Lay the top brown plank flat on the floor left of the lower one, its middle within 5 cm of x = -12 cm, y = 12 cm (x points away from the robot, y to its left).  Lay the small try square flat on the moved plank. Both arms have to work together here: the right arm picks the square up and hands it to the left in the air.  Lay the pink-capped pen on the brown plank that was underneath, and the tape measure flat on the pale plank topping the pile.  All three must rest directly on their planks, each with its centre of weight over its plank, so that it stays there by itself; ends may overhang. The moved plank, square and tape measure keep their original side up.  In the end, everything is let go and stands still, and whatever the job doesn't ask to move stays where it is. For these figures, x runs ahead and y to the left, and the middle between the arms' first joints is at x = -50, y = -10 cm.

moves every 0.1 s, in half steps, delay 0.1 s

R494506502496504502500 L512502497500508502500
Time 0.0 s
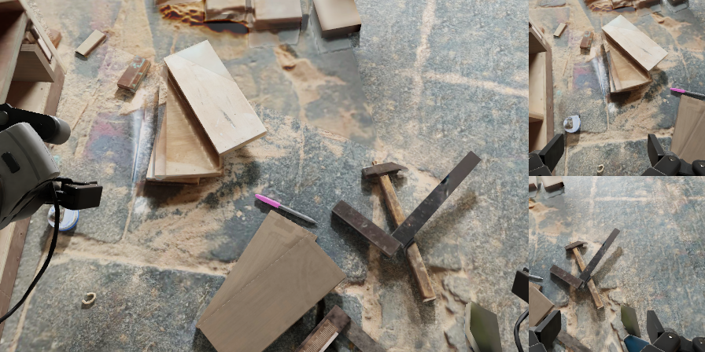C567 R590673286509586550598502478089e548628140 L428675321510588546597501477089e414626171

R488512505490506505500 L524504493498514504500
R473544511480514509478 L553518483497534510500
R459570518471520516478 L583532476497550514500
R443610525459528522480 L616556464493570518500
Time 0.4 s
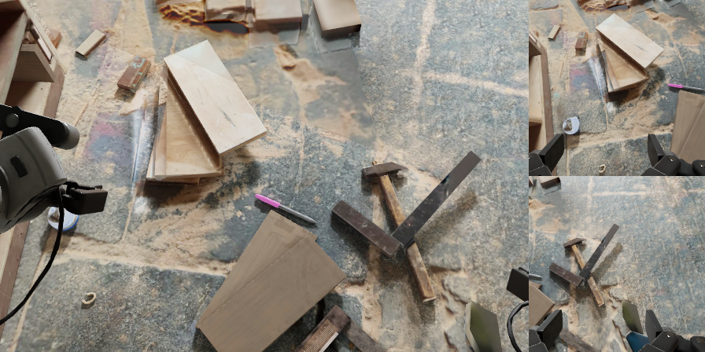C567 R586680287508590542596504472072e548623146 L434678319512589543592506462089e409626172

R436640531449532525490 L636576457493584522500
R430668536443536529500 L656596452491600526500
R426684542439538529500 L670608451492608530500
R428692550440540531500 L680622451492618532500
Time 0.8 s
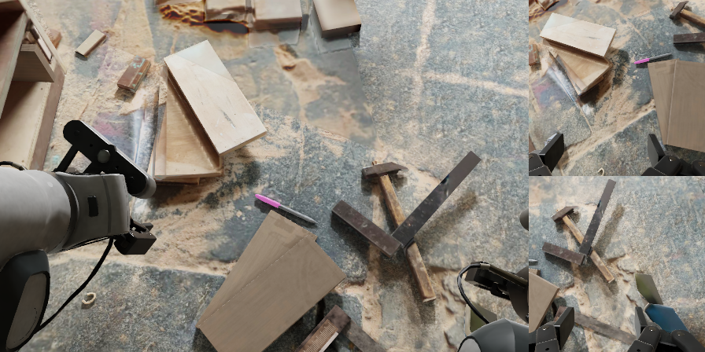C567 R576705289501599516588507454067e551609167 L457692311519593531561514422089e399620182

R431698556439540529500 L686632450492622534500
R439694555445538527500 L686642452490624537500
R445690555449536525500 L684648454490626539500
R458668548459530520500 L676648463490622539500
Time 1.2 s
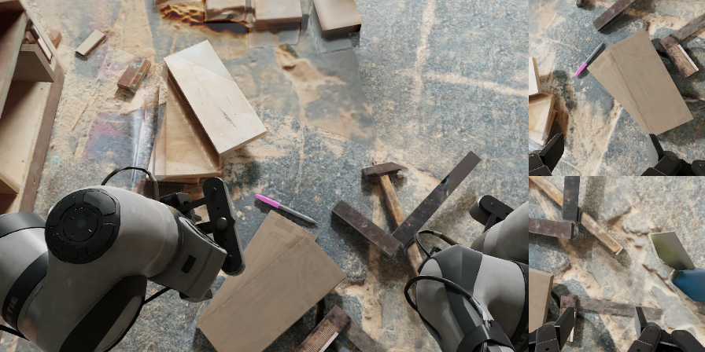C567 R568729292489599492579504439067e557601196 L480710302519597518509516402089e399610202

R470648542469524516500 L673646471490620539500
R482606535480516509500 L657642480492610536500
R487570529490510505500 L645638486492602534500
R489532525496506502500 L616628494493586528500
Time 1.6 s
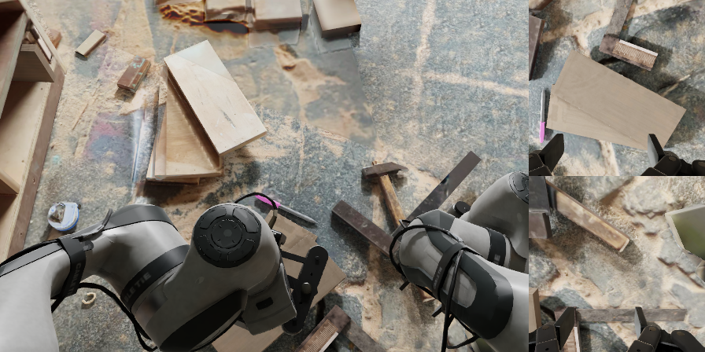C567 R566750294482596479574499432067e561602222 L502730295508600505451509413089e418600228

R489506521 L594616499495572522500
R491494516 L562594507497552516500
R491490514 L539574510499536510500
R491492511 L525546513500522504500
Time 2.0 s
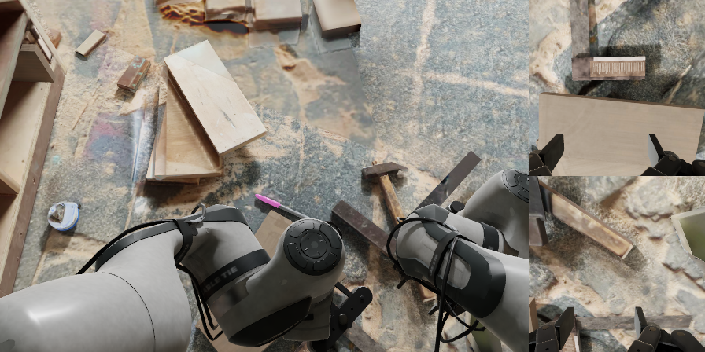C567 R565751296482596479573499432067e562603227 L512747294498600501427499432089e438602243

R490492509 L517524511502512502500
R490494507 L512506509502508500500
R494494504 L510496507502506500500
R498496502 L510494507
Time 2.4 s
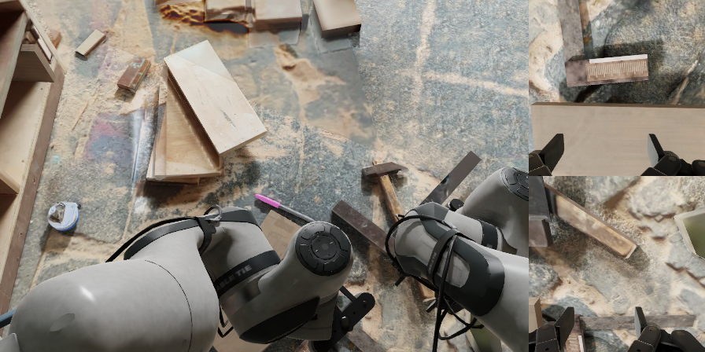C567 R564751297481596479572500431067e562603227 L512750294498600501425499434089e442603246

L510494507
L508494506
L506496504
L504498502
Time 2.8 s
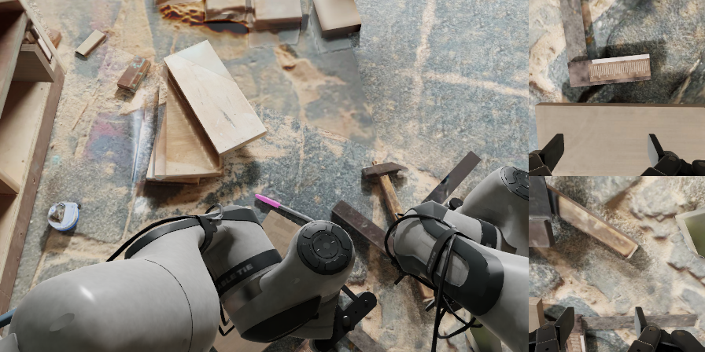C567 R564751297481596480572500431067e562603227 L513749295498600501424500435089e443603246

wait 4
R500500496
R500500496
R500500496
R500500496 L508500492
R500500496 L517500485
L533516472
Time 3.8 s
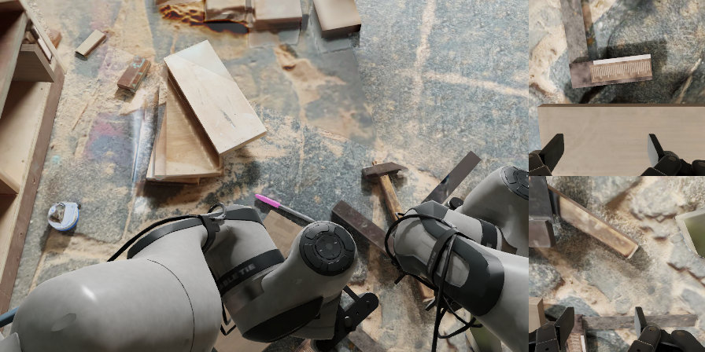C567 R564751297481596480572500431067e562603226 L515749294498600502423500436089e444604246

L546534464
L546568464
L544598470
L529612484
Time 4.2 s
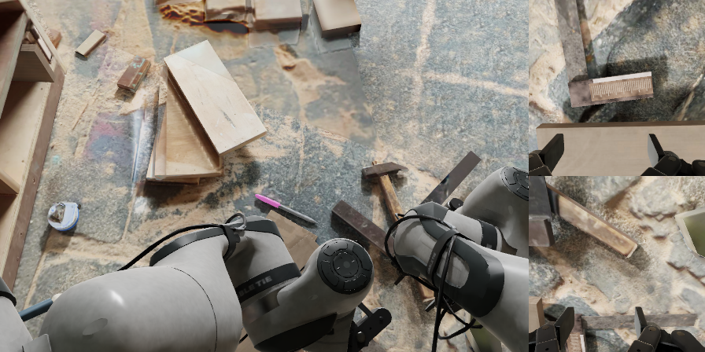C567 R564751297481596480572500431067e562603226 L520755288498600501423499437089e449606248

L518616495
L510588505
L507556512502494498500
L501526522504494498500
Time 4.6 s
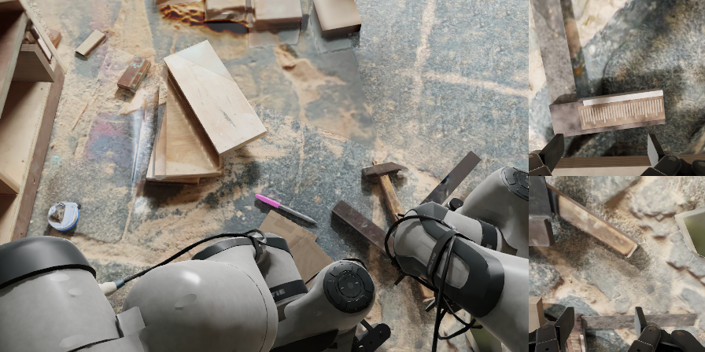C567 R564751297481596480572500431067e562603226 L521770286497600500423498437089e459612254

L493506528504494496500
L484496537504488496500
L476496543502480496500
L467494552502470498500
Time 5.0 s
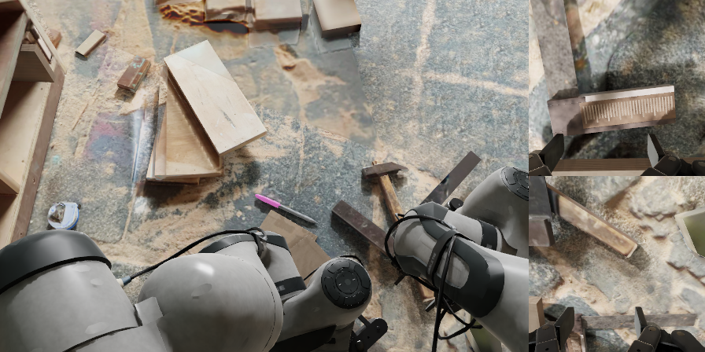C567 R564751297481596480572500431067e562603226 L520772290497600501425498434089e461614256

L461494556502462498500
L455494556502458496500
L447494557500458496500
L437494555500458496500
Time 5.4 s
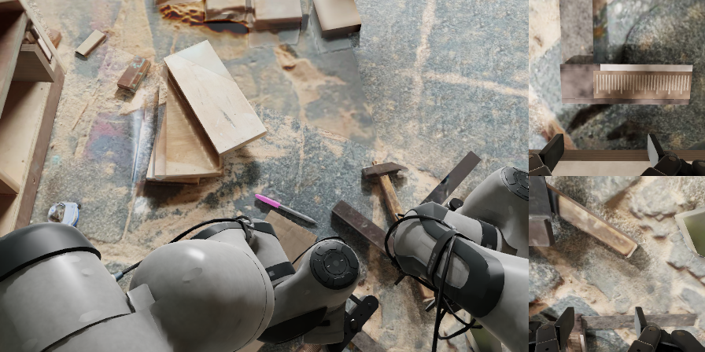C567 R564751297481596480572500431067e562603226 L515771299497600502437499422089e459613258

L429494554500460498500
L424494546500462498500
L420492538500464498500
R492504496 L418490532500468496500
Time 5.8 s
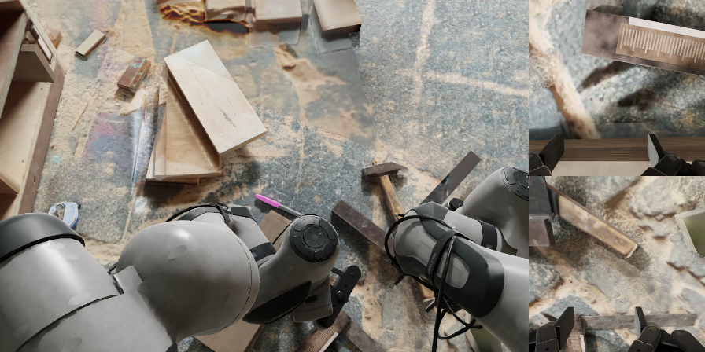C567 R564751297481596480572500431067e562603226 L508772306496600501449499414089e457613260

R484506495 L413490530500470496500
R461514488 L409486527500472496500
R443520485 L407482525500474496500
R423526480 L409480521500478496500
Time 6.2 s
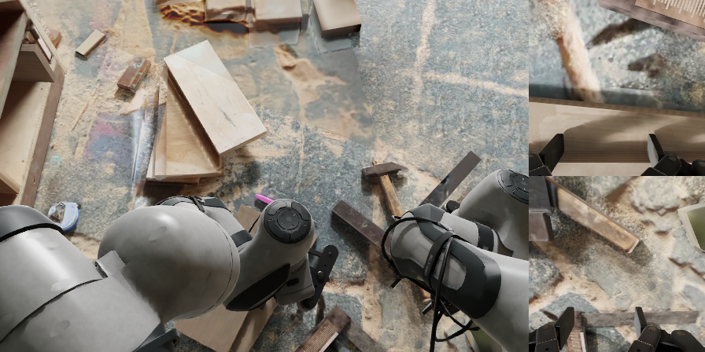C567 R559752294480595478572499431067e561603226 L497772312496600501460499408089e454612262

R411532479 L409480519500482496500
R401536477 L409484517500486496500
R399538475 L409488515502488496500
R401540475504498498500 L409490513502492496500
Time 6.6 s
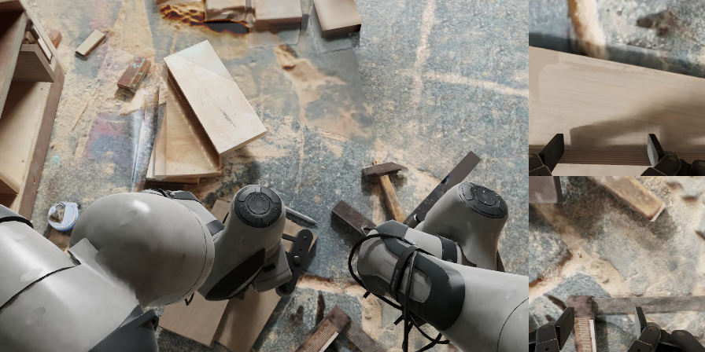C567 R545756290480595478573499431067e558603227 L486772317495600500465499406089e450611264

R405540477 L411488513502494496500
R417538482 L414486510500496496500
R427538488 L418486510502496496500
R448532495 L436486505502496496500
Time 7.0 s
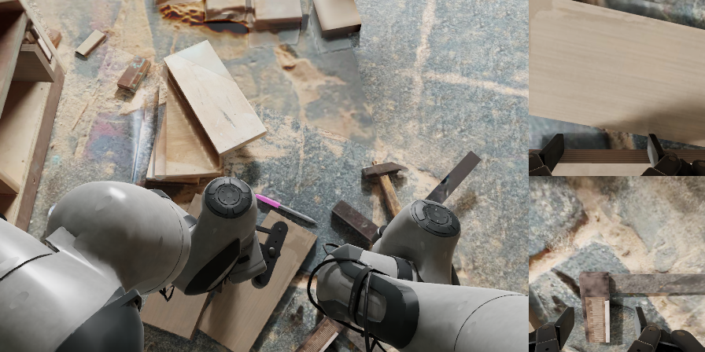C567 R532760286480596478574499432067e555603228 L475772320495600500466498406089e447611265

R464526500 L450488501502496494500
R480520505 L472486495502498494500
R488516507 L486484493502498494500
R492514508 L493484490502496494500
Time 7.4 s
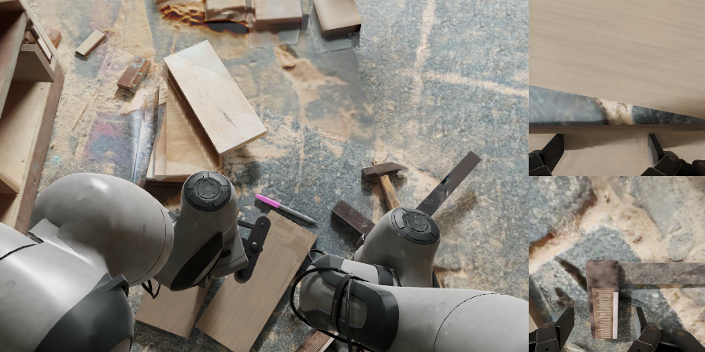C567 R530761285481596478574499432067e554604229 L471773321495600500466498406089e445611266

R492514508 L495484488502496494500
R492512508 L495484488502496494500
R492512508 L495484488502496494500
R492512506 L493486490502498496500
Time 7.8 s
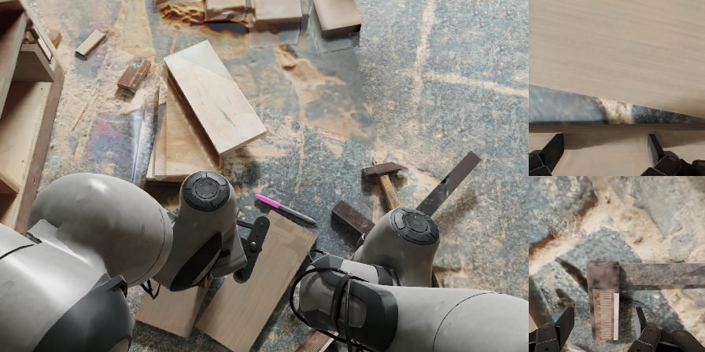C567 R529762285481596479573500432067e554604230 L471772320496600500467499406089e444610265

R494510504 L494488494
R496506502 L498492496
hold
R500498504
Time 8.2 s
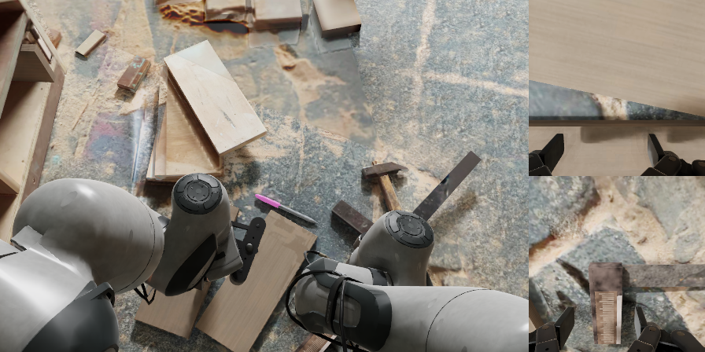C567 R528763285481596479573500432067e553605231 L470770319497600500467499406089e443609264

R500496504 L502504502
R500496504 L500504502
R502496502 L500504502
L500504502
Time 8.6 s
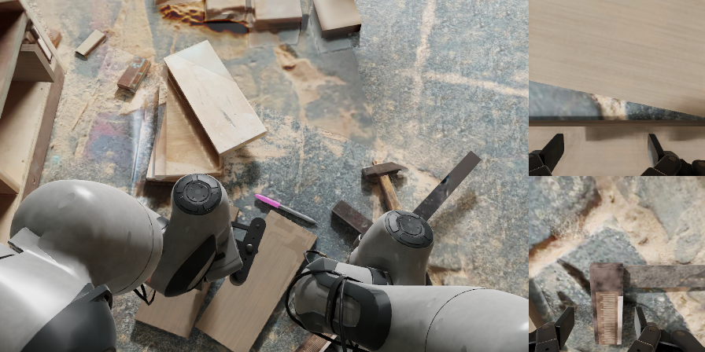C567 R528763286481596479573500432067e553605231 L470770319497600500467500406089e442609263

L500504502
L500504502
L500504502
L500504502
L500504502
L500504502
R498508496 L500504502
R496518494 L500504504
R491536488 L502504504
R489556485 L502502504
R487564485 L502500504
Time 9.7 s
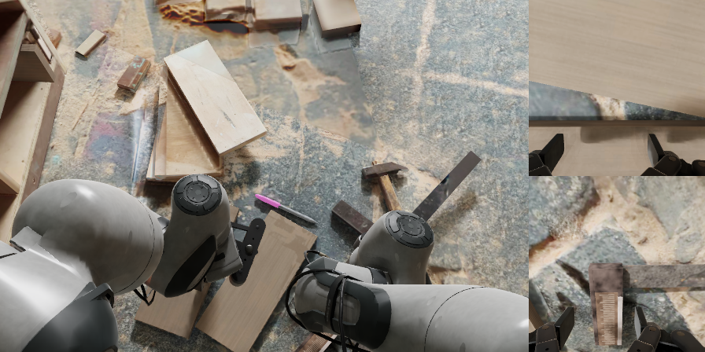C567 R528766285481596479572499431067e553606234 L470771319497600500467499406089e443609264

R487568485 L502498504
R489554489 L502484502
R492542494 L500468502
R494526498504498500460 L500442498
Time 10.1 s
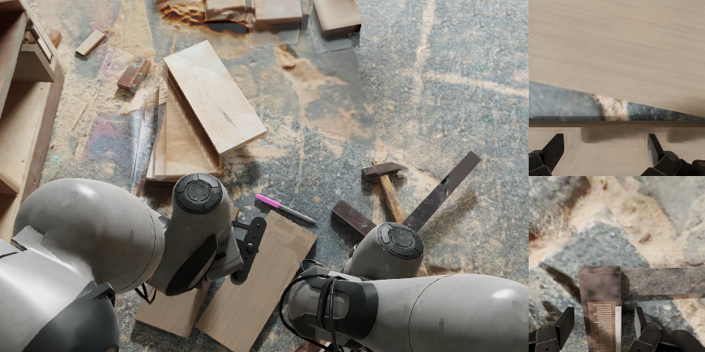C567 R527773283481596478572498431066e552608239 L471770320497600501467500406089e441608262

R494516502504498500460 L498416496
R494510504504498502460 L498388494498498498478
R494508504504496502460 L500370492498496494478
R494508502502496502460 L508362494497494486481
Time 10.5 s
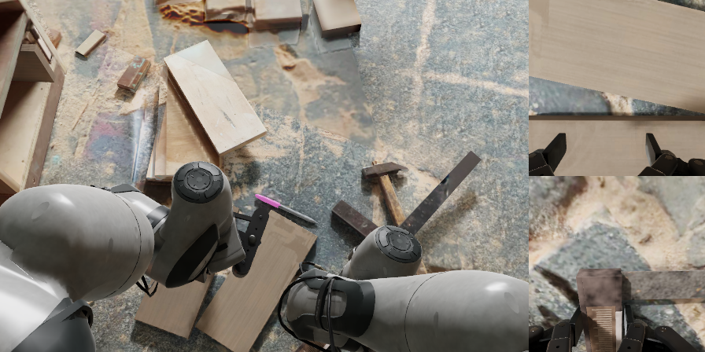C567 R527773283481596479572499430041e552609240 L472760322498600500468500405075e437605256

R496508500502496500460 L518360495495492478492
R496500500502498500460 L530370496492490470500
R498492500502498500460 L538380500490488464500
R498462500 L548402504488488461500
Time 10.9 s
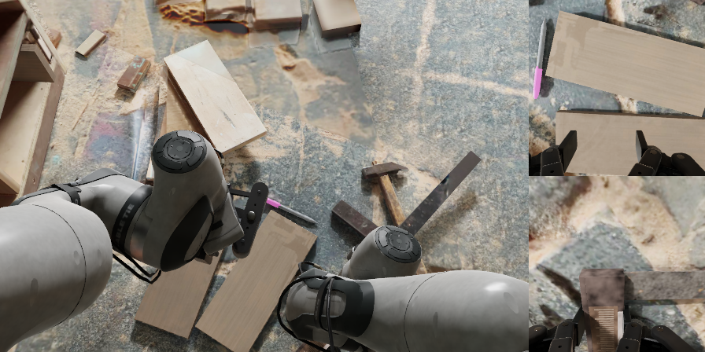C567 R526773283481596479573499431040e552608239 L478740324514599499474502403066e428601245

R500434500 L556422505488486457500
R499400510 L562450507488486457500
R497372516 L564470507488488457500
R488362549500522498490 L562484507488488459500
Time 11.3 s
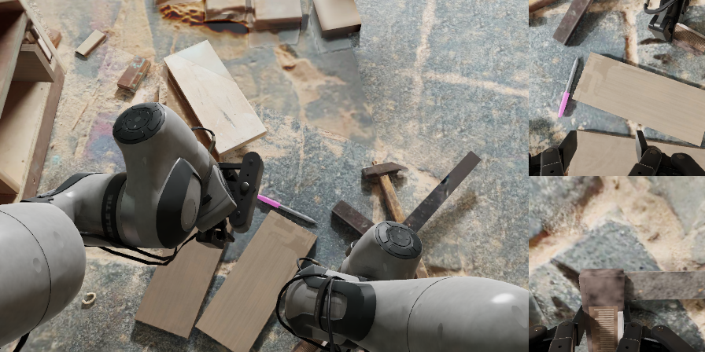C567 R525766286480596480573501432036e552606234 L485733327534594497482503402067e425600243

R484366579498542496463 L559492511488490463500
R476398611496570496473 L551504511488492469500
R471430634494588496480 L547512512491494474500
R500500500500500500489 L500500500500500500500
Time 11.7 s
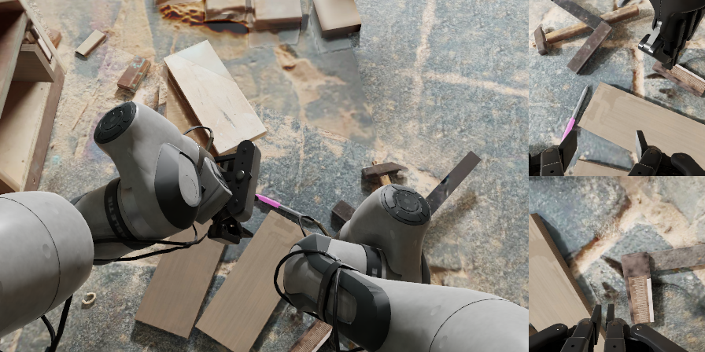C567 R519749302476596490550504414001e553603225 L493732328550586495488502401067e427600245

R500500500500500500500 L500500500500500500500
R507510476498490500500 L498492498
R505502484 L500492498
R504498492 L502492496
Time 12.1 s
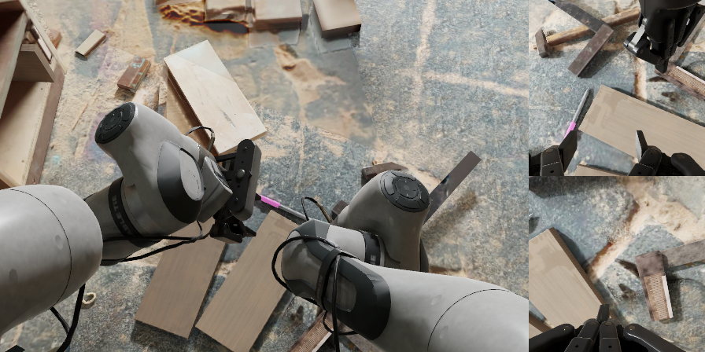C567 R519749303475596490550503414000e553603226 L493733329550587495487502401067e428601247

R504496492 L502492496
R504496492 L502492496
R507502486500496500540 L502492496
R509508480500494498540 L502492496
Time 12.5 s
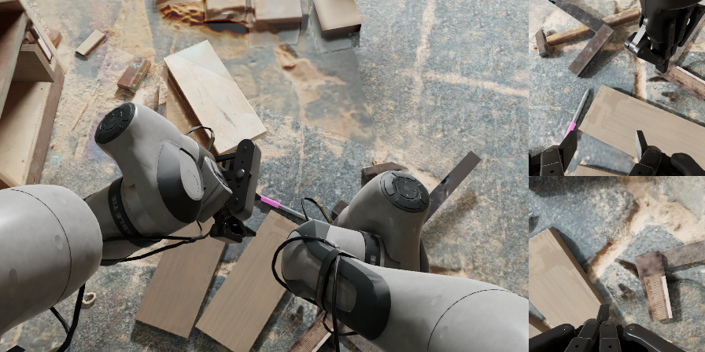C567 R519749302475596489551503414006e553603226 L493733329550587495487502401067e428601247

R516522467498486498540 L502492496
R524532459498480498540 L500492496
R529544448498474498540 L500494496
R535552444498472496537 L498498496
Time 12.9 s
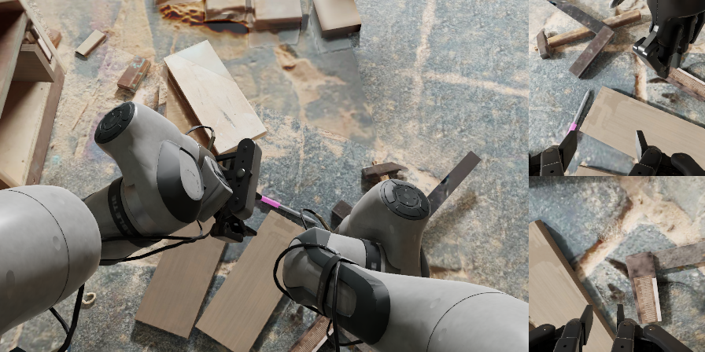C567 R521753296476596486558502419038e553603227 L493732329550586496488502401067e428601246

R535556446498470496528 L498500494
R535556448498470496519 L498502494
R530558458498476496510 L498502494
R524560467498480496500 L498502494
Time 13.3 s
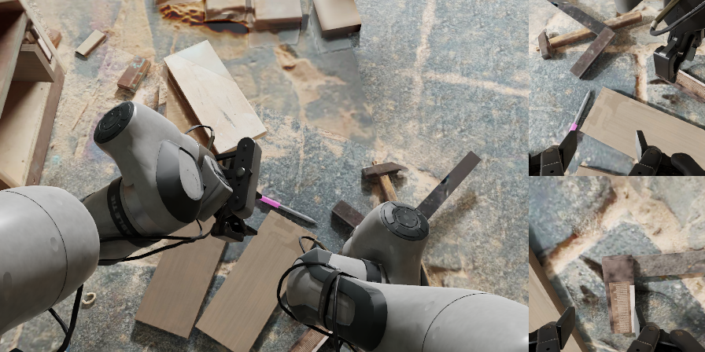C567 R525761287479596481569501428066e552605230 L493732329550586496488502401067e427601246

R515560477500488496500 L498502496
R505562486500492498500
R497558490
R494552492
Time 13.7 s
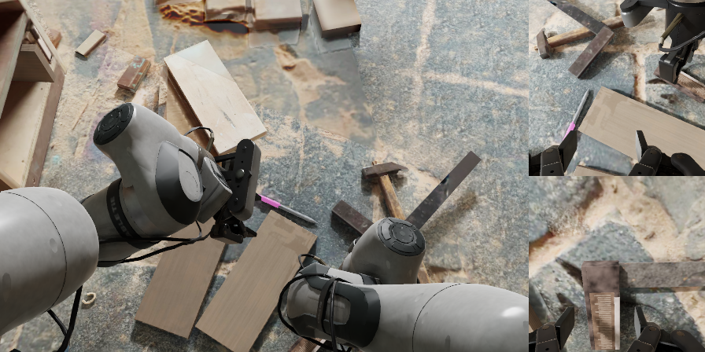C567 R526769284481596480572500431066e552607235 L493732328550586495488501401067e427601246

R494540496
R494528500
R494516504500500500460
R494508508500500500460
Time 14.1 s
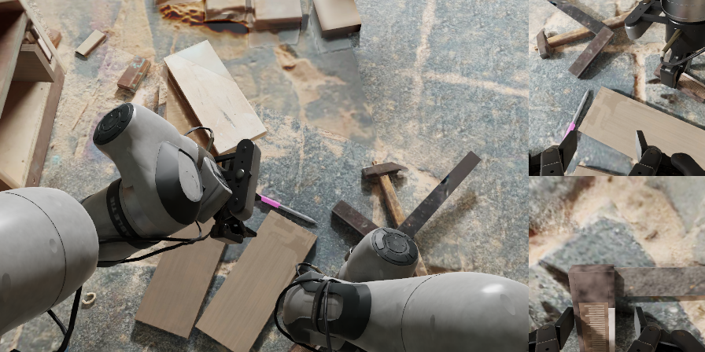C567 R526774283481596480573500431059e552609240 L493732328550586495488501401067e427601246

R495504510500500500460
R494502508500500500460
R496504504500500500460
R498504502500500500460
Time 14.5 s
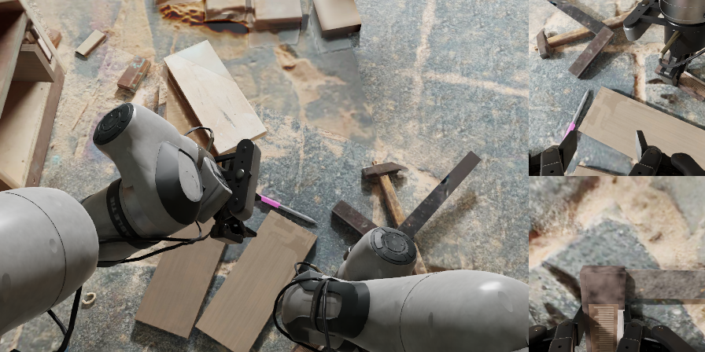C567 R525773284481596480573500431041e552609240 L493732328550586495488501401067e427601246

R498504502500500500460
R498502502500500500460
R498496502
R498490502
R498466502
R498442502
R496410504
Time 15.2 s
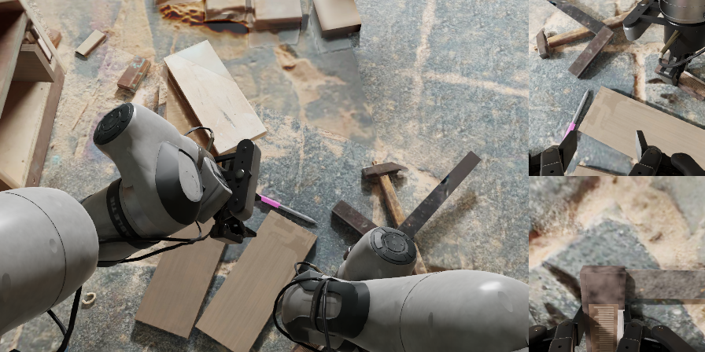C567 R525773284481596480573500431041e552608238 L493732328550586495488501401067e427601246

R498382506
R495366524500510498490
R496362542500520496490
R492378569498540496490 L506504500
